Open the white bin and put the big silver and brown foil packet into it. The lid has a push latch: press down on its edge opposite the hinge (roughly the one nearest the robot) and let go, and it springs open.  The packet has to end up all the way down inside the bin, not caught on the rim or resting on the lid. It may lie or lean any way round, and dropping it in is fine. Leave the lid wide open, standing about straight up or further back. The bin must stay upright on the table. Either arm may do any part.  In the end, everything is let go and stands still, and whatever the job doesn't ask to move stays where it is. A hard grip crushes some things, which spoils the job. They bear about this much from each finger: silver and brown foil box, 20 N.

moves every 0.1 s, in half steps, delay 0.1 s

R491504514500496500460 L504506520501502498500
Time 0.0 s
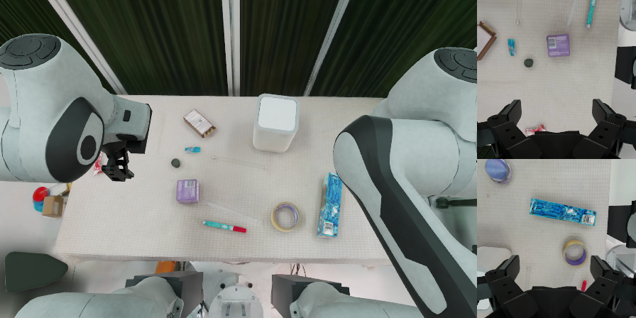C568 R568640301500600499494499400085e562555184 L441639308498600502497502400085e438556187

R483508528500490500460 L507510542499506496500
R467516550500482500460 L516528581497514491500
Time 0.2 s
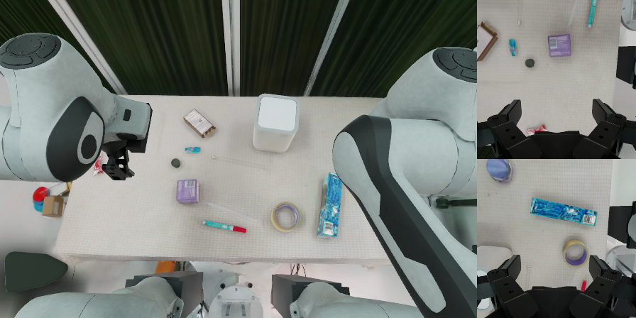C568 R567641303500600499496499400077e563555185 L441639309499600503495503400085e438555190

R459520562500474500460 L519542605496518486500
R453524573500466500460 L521558618495524482500
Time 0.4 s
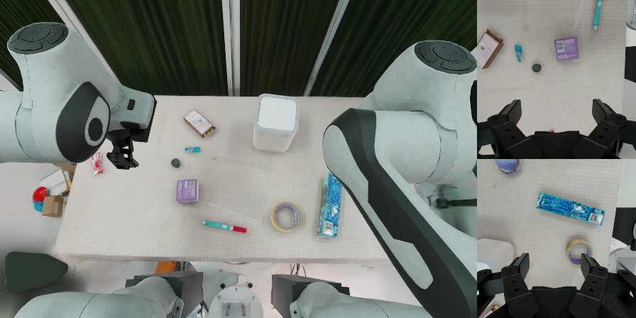C568 R563642308500600499504499400058e563552191 L443642318502600502490502401085e437551200

R452526579500460500460 L521562616496530480500
R450528583500456500460 L522566614495532477500
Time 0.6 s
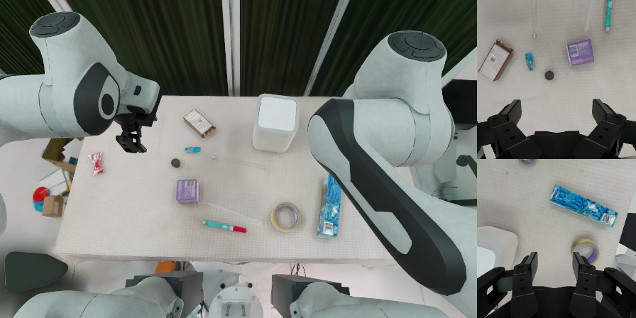C568 R557646317500600499522499402034e564549202 L446651333511599499477501403085e437548220

R448530582500452500466 L522570614491534476500
R450532578500452500476 L519576611489536475500
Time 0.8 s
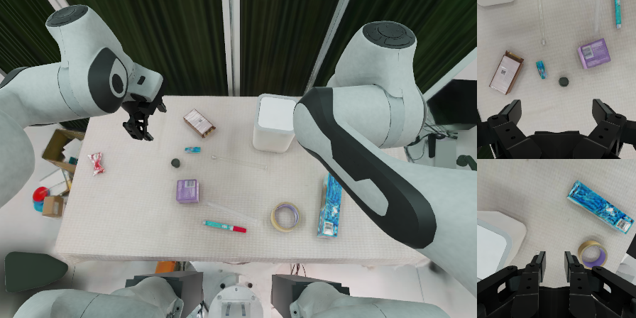C568 R551649326500600500539499408014e564548213 L448658344518598494465501406085e438549237

R452534579500452500486 L519576611486536477500
R457540576500454500500 L520576607486534479500
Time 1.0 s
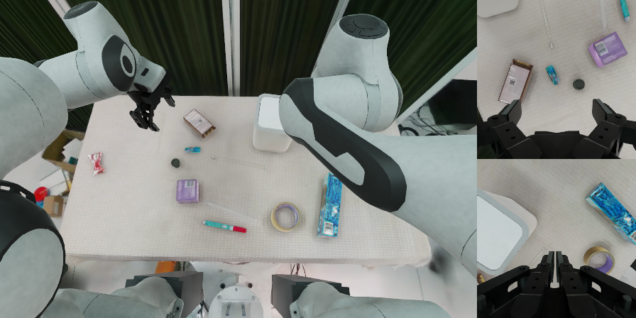C568 R546653333500600500555500417001e563548222 L450667355525596487453501412085e440555255

R458542573500456500500 L521578605486534479500
R463542562500464500500 L518576600487530481500
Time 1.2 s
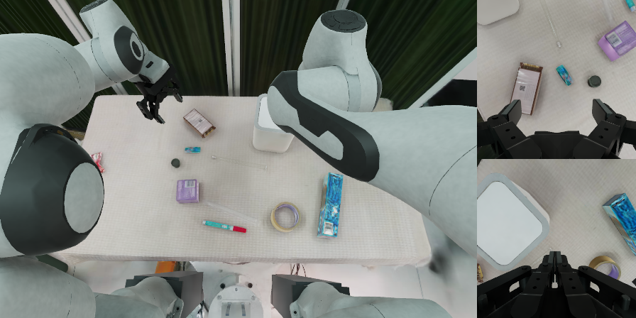C568 R542656339500600500565500424001e562548229 L452673363529594481445500417085e441561267

R466540554500470500500 L516572593488526486500
R473536544500478500499 L513556578490518491500
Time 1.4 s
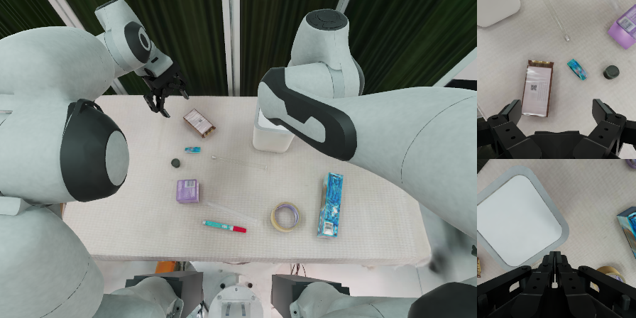C568 R538662346500600500576500435001e560550239 L454684374532591472435500424085e441575283

R478534535500484500499 L513548565492514493500
R488526524500488500499 L505532544495508496500
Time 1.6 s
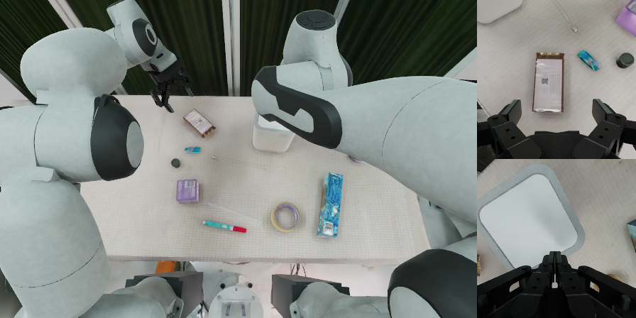C568 R535665350500600500580500440001e559552244 L455689381533589468431500428085e440584291

R491520516500492500499 L503522530497506497500
R495510509 L500508513
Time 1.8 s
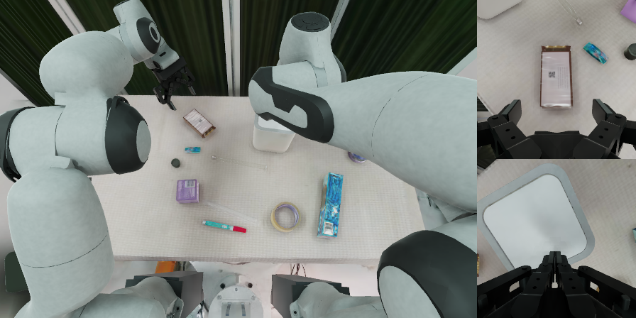C568 R535667351500600499582500442001e558553246 L456692385533588467430500429085e440590294

R496504505
hold
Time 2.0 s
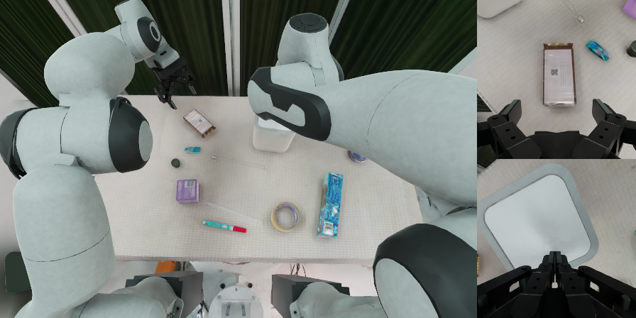C568 R534668352500600499582500443001e558553247 L456692385534588466429500429085e439591295

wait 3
R497506501
R495510503
R493514502
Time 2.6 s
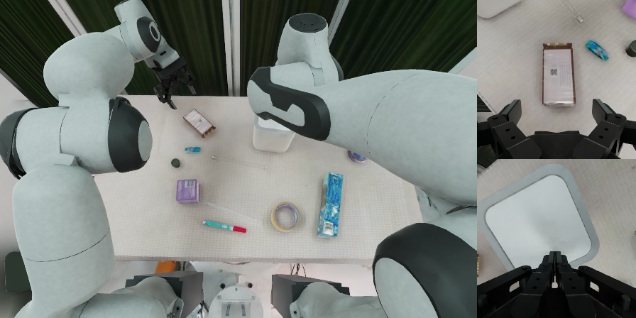C568 R534668352500600499582500443001e558553247 L456692385533588466429500429085e439591295

R492514504
R497512503
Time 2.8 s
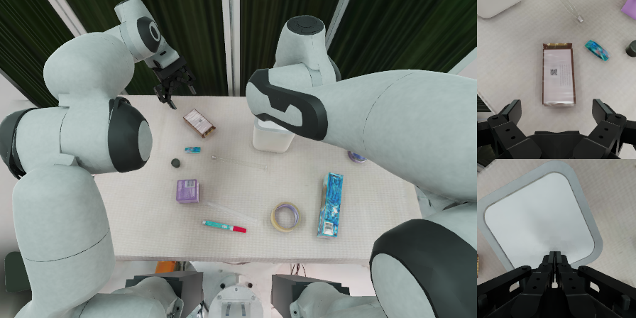C568 R533670352500600499582500443001e557554248 L456692385533588466429500429085e439591295

R499514502
R501514503
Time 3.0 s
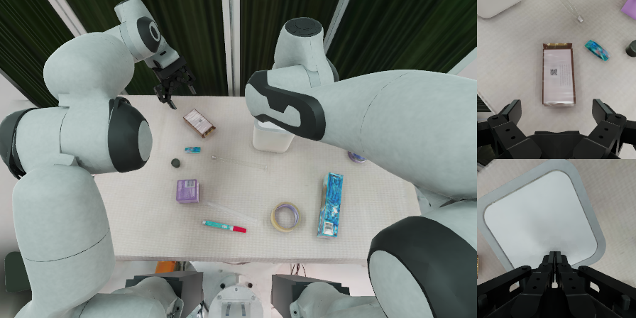C568 R533671352500600499582500443001e557554249 L456692385533588466429500429085e439591295

R502514501
R502514501
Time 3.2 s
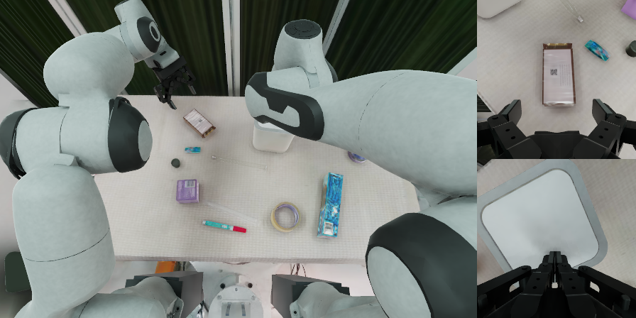C568 R533672352500600499582500443001e557554250 L456692385533588466429500429085e439591295

R502516501
R502520501
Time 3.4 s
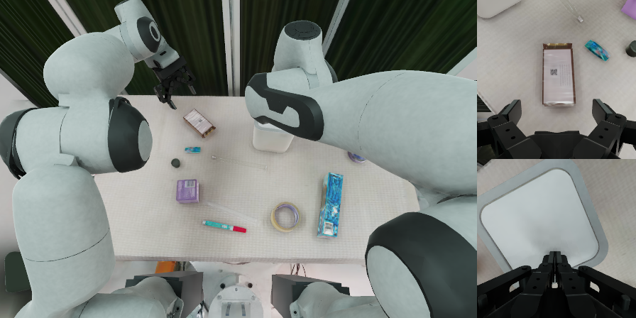C568 R533672352500600500582500443001e557554250 L456692385533588466429500429085e439591295

R500500500
hold
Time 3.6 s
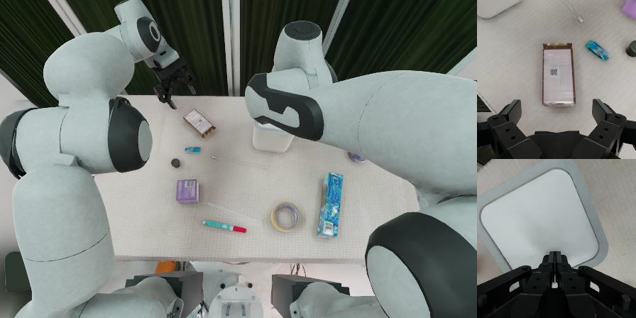C568 R533672352500600500582500443001e557554250 L456692385533588466429500429085e439591295

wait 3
R500482494 L507518492
R500462487 L512534483500498500500
R511430466501500504499 L517562478
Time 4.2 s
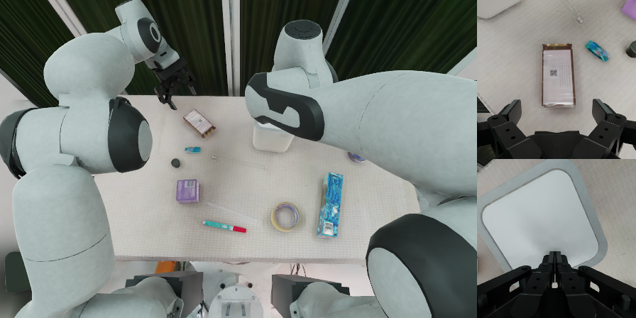C568 R533669352500600500582500443001e558553247 L457695383534588466429499429085e440591295

R523414449503500509499 L519574479502496501500
R558412443509500518499 L518568485
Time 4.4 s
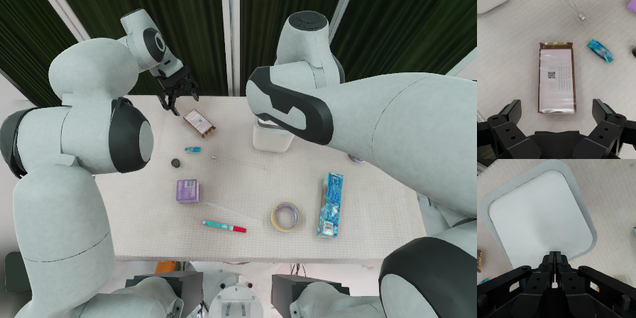C568 R535660347497600501582503443001e560551239 L458702381534588466430499428085e440592295

R584420449512498523499 L514558490
R606440465514498530499 L508536496
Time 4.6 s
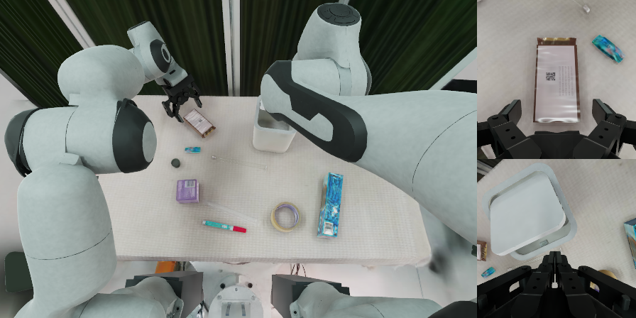C568 R540653343492600504582509443001e562549230 L460707380534588467431499428085e441593296

R610452477513500531499 L507526498
R612466490513500531540 L504512499500500500468
